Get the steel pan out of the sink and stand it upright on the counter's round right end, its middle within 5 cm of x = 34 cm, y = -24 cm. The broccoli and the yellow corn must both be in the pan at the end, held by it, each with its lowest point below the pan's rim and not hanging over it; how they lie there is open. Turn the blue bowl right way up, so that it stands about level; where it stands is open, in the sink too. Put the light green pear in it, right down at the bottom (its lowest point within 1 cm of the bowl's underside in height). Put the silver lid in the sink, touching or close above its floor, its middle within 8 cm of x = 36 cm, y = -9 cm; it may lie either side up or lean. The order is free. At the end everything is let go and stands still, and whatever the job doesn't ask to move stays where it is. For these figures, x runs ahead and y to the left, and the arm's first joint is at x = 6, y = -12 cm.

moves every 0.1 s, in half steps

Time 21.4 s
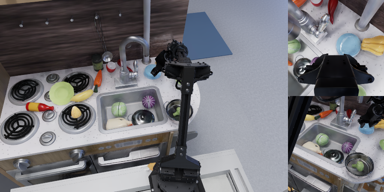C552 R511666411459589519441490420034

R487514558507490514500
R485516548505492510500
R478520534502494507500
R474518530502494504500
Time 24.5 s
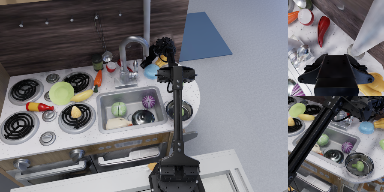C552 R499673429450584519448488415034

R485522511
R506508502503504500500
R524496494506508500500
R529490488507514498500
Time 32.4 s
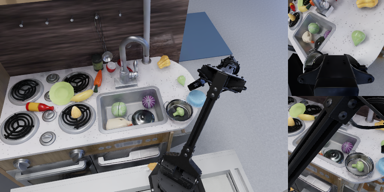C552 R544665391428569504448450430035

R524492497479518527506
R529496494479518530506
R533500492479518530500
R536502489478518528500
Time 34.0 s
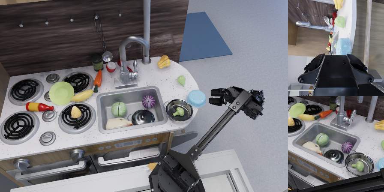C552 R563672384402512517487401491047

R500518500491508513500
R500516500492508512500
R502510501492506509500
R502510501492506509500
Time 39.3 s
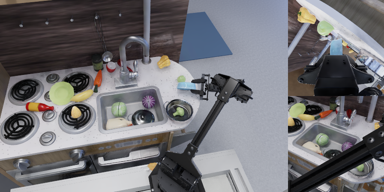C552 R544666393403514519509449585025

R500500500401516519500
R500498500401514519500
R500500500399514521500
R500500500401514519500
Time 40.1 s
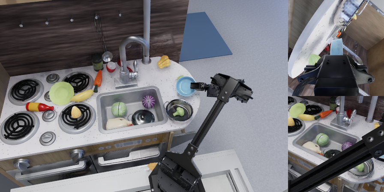C552 R544666393403513519521585549025

R500500500401514519500
R500500500401514519500
R489502501442508502500
R477506501485500487500
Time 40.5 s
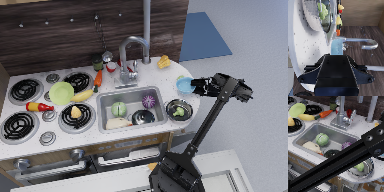C552 R544666393403516521515599495025

R462508501497496473500
R449510503495494466500
R442508502493490465500
R444508504496490465500
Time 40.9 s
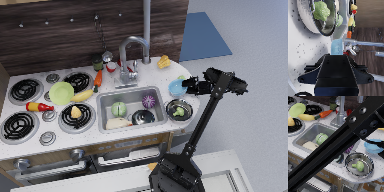C552 R536669394409538517537592492025

R457516500498492472500
R470522498497494479500
R484518497499498489514
R494506498501498496513
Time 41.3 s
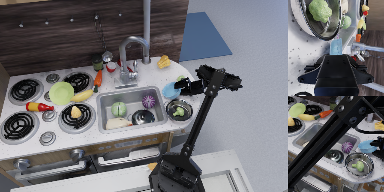C552 R531672393414549514548587491032

R498500499501498498509
hold
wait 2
R514500499498500496500
R527498497498500493500
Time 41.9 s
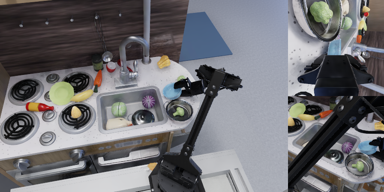C552 R531672392414550512549586491037

R535496496
R540496497500502494500
R538486502499502492500
R533478505499502492500
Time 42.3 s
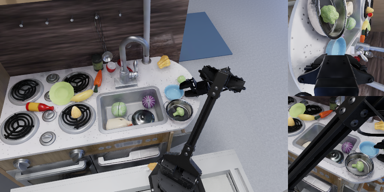C552 R537671392417555512554584491037

R516464512501500493500
R505456515499500492500
R502470510
R500488506
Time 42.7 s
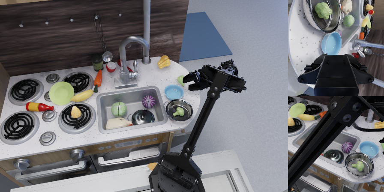C552 R540665394420558513558581490037

hold
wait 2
R499500502500496494500
R499502507501494487500
R495502514503490479500
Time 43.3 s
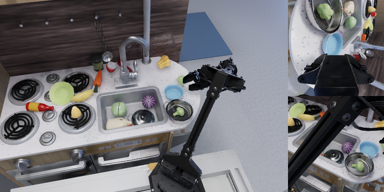C552 R540665394421561510560579491037

R494500519504488471500
R493498523505486467506
R493496526503486466506
R493496526505486467505
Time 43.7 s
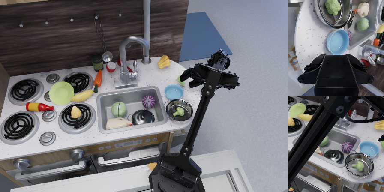C552 R539666398438578503578562499043

R492498525506484466500
R495496524506484466500
R492496525505484467500
R492498525505486467505
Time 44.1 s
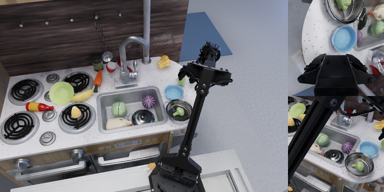C552 R539666402458591498590542510045

R492500525505486467505
R492502525506484466500
R492506525505484467500
R490504518503490481500
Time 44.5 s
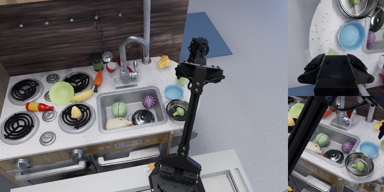C552 R538666406480598497596520521048

R491506513503492487500
R497510513503492484500
R498512514503492481500
R492510512503494487500
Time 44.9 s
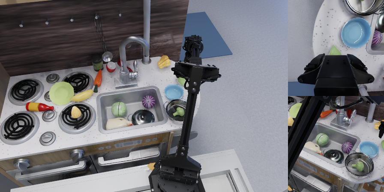C552 R538666408491600499596509525048

R494510510502494489500
R496514510500492484500
R496514507501496490500
R493510505
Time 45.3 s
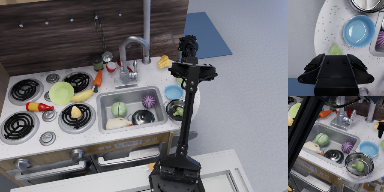C552 R538667409499600500596501529048

R497508503
R499506502
R499506502
R502506501
R499506502
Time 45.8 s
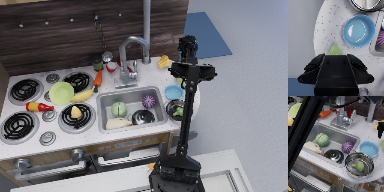C552 R537667409499600500596501529048

R499504502
hold
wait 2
R498518499
R500538497
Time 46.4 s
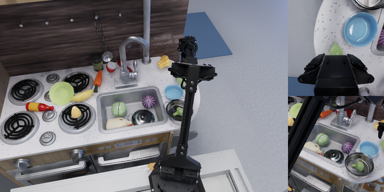C552 R538669411500600503596500529048

R498550493
R499552492
R499534492496500502494
R498514493496500502494
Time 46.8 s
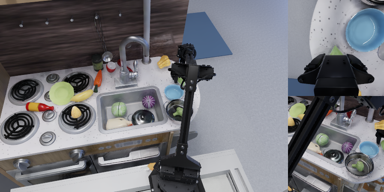C552 R538676410500600502596500529045

R498502496499500502488
R500502497499500502488
R500500497500500500488
R498502496499500502488
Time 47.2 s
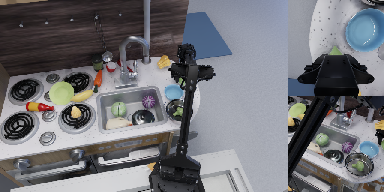C552 R538676410500600502596500529035

R498502496499500502494
R500500497500500500494
R501478498498500499494
R502452501500500500504
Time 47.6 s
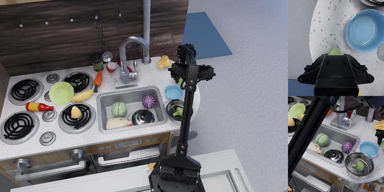C552 R537676409499600500596501529035

R500438503
R501430508
R501448508
R501474508
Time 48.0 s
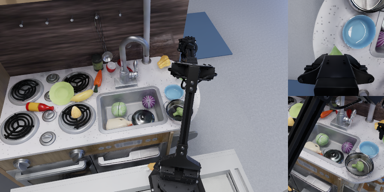C552 R537668409499600499596501529035

R500490503
R500490503
R503492503
R500492503
R500492503
R500494503
R500494503
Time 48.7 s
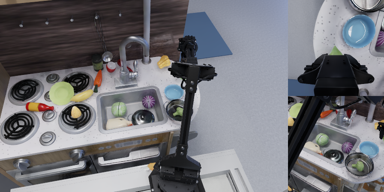C552 R537668409499600499596501529035

hold
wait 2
R490502484500492500500
R481502470500484500500
R470498452500474500500
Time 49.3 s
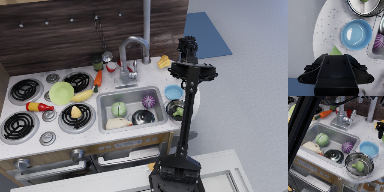C552 R536667406499600500594501534035

R458502442500466500500
R467500458500476500500
R471500466501478498500
R470504461501474498500
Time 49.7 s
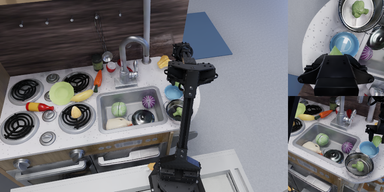C552 R530667398499600499587501550035

R476526466500482500500
R483546483500490500500
R494552492
R497550492
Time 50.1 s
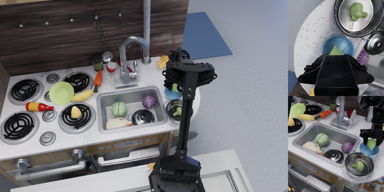C552 R528671395500600503584499555035

R495534493497498500514
R495522493497498500509
R497510497
R497510497
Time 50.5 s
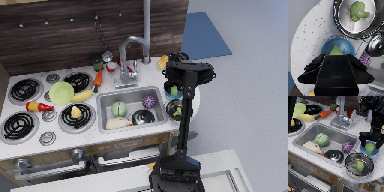C552 R528673395500600502584499555044

R498510496
R495510496
R498488499
R500466500
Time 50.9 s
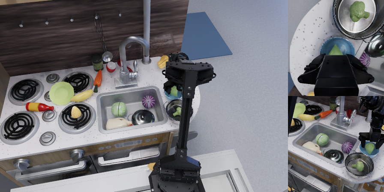C552 R528674394500600501583500555044

R500452503
R500448506
R501460508
R500480506
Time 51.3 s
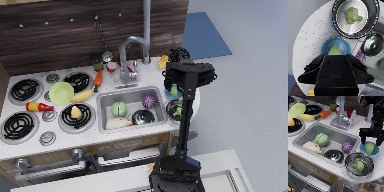C552 R527668394499600498583501555044

R500490503
R500492503
R500492503
R500492503
R500494503
R499494502
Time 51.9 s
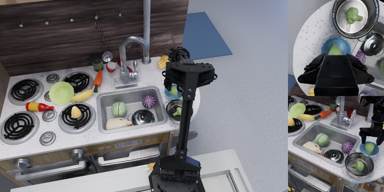C552 R527668394499600499583501555044

hold
hold
hold
hold
R480498493500496500500
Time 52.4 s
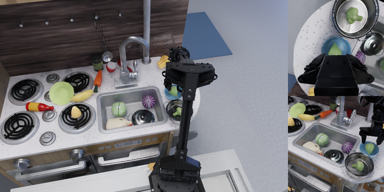C552 R527667394500600499583501556044

R459498486500490500500
R438498480500486500500
R428498476500486500500
R432500478500486500500
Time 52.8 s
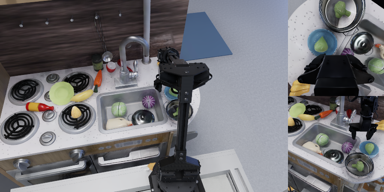C552 R516666391500600499576501565044

R431498479502486501500
R429498478502486501500
R432498478500488500500
R428500476500486500500
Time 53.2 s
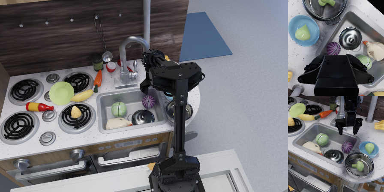C552 R503665387499600499570501572044

R427500474500486500500
R429500475500486500500
R428498476500486500500
R427500474500486500500
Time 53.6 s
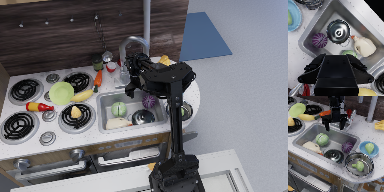C552 R489664383499600499562501578044

R430500476500486500500
R430500476500486500505
R427500474500484500505
R430502476498486499500
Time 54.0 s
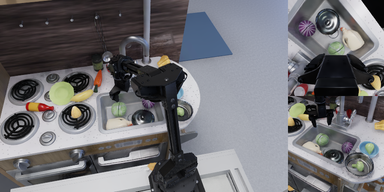C552 R475663378498600501554500584048

R430502476498486499500
R428504476498486499500
R432506475498486499500
R430510473498484499500
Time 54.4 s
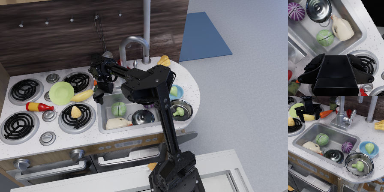C552 R463661375498600501546500589048

R429510472497486497500
R432510475500486497500
R436512476500486497500
R443512480498488499500
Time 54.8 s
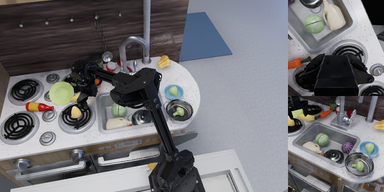C552 R448661370497600501536500593048

R452512485500490497500
R464514487498494496500
R475512489
R481512491500496497500
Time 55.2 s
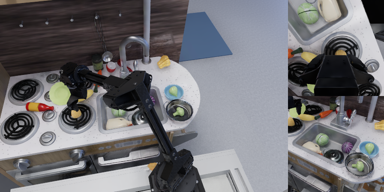C552 R441662368497600500532501595048

R484510494
R484510494
R487512494500498497500
R488512495500496497500
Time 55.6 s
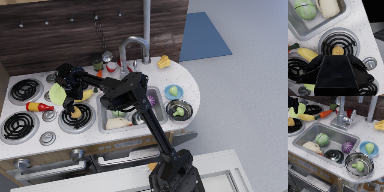C552 R438662367497600500529501596048

R488512495
R490510496
R496510499
R500510500
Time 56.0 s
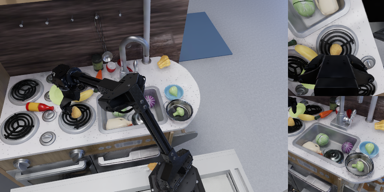C552 R436662366497600500528501596048

R502510501
R503510500
R503510500
R502506501
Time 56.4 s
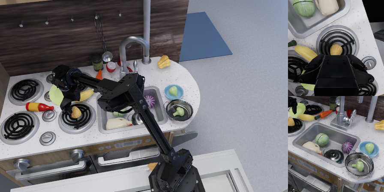C552 R436663366498600500528500596048

R502504501
hold
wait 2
R500522500
R501544498
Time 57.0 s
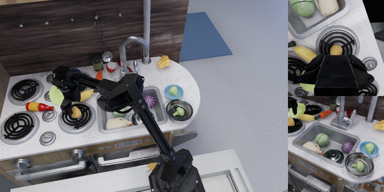C552 R436664366498600500528500596048

R504556498
R505558497
R504538498498500499494
R503516500498498499494
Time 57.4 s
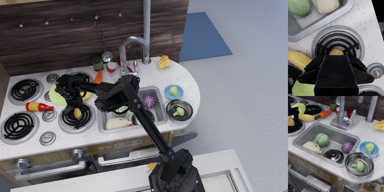C552 R436673366498600500529500596045

R500502500500500500488
R500500500500500500488
R500498500502500501488
R500500500502500501488
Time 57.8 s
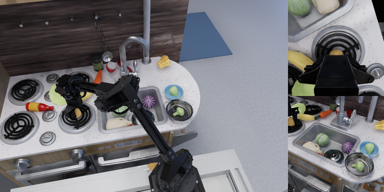C552 R436673366499600500528500596032

R500500500500500500488
R500500500500500500488
R500500500500500500488
R500498500500500500494
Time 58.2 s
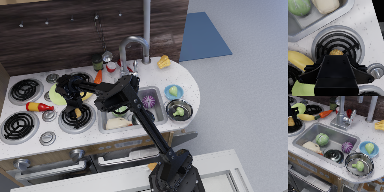C552 R436673366499600500528500596030

R502500501500500500494
R499476502500500500494
R499452502500500500504
R497436503
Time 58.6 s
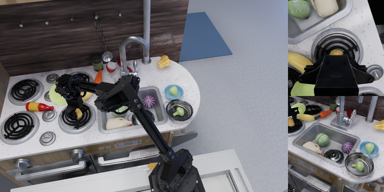C552 R437671365502600498528502596030

R497432503
R495450506
R496474505
R500490503
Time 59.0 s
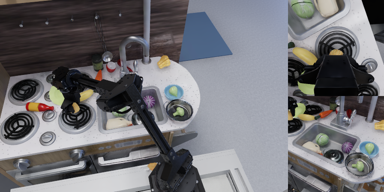C552 R436665366501600499528501596030

R500492503
R500492503
R499492502
R500494503
R499496502
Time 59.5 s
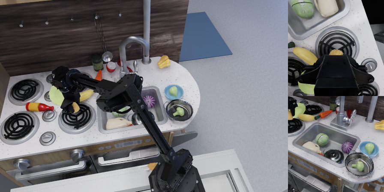C552 R436664366501600499528501596030

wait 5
R524500500
R547500501
R565498501
R577500509
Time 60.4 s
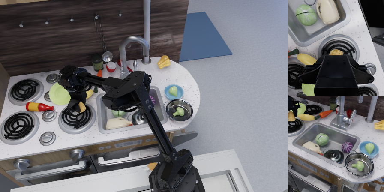C552 R444663365500600499528501596030

R577498509
R576498508
R577500506
R578500508
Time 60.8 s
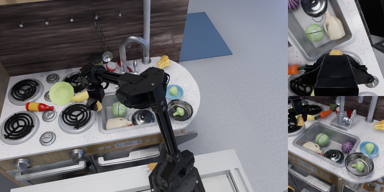C552 R459662367500600499528501596030

R578498508500506503500
R578498508500506503500
R580500506
R577500506
